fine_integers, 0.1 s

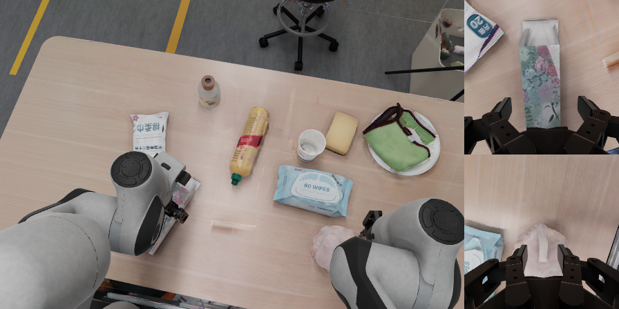R 291 -286 145, -1 0 -100, -99 -16 1, 40. L 311 202 82, 1 1 -100, -39 -92 -1, 85. Camera 148 -2 1010, 34 6 -94, 18 -98 0
29141,-28562,14544,23939,-20268,-65,4006,31127,20189,8243,-30703,6239,-201,8486

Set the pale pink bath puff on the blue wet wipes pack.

29141,-28562,14544,23943,-20268,-74,3972,30928,20111,7341,-30815,6049,-26,8485
